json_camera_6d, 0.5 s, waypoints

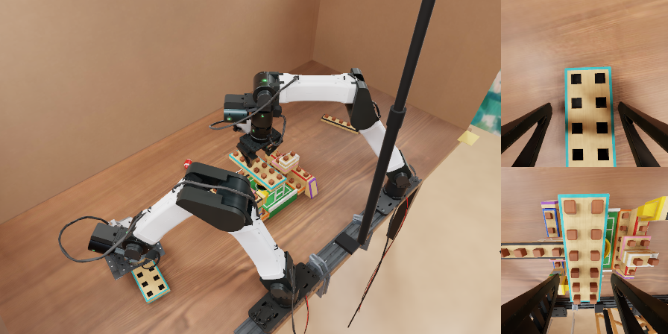R 25 -26 1065, -4 67 74, 75 -47 46, 71. L -316 247 998, -29 32 90, 83 -39 40, 91. Camera 912, 0 -71 -70
{"right": {"position": [0.025, -0.026, 1.065], "rotation": [-0.656, -0.578, 0.485, 0.754, -0.469, 0.460], "gripper": 0.071}, "left": {"position": [-0.316, 0.247, 0.998], "rotation": [-0.481, -0.863, 0.153, 0.828, -0.390, 0.403], "gripper": 0.091}}

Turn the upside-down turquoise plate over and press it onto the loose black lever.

{"right": {"position": [0.025, -0.026, 1.065], "rotation": [-0.656, -0.578, 0.485, 0.754, -0.469, 0.460], "gripper": 0.070}, "left": {"position": [-0.317, 0.250, 1.015], "rotation": [-0.495, -0.854, 0.160, 0.823, -0.402, 0.401], "gripper": 0.092}}
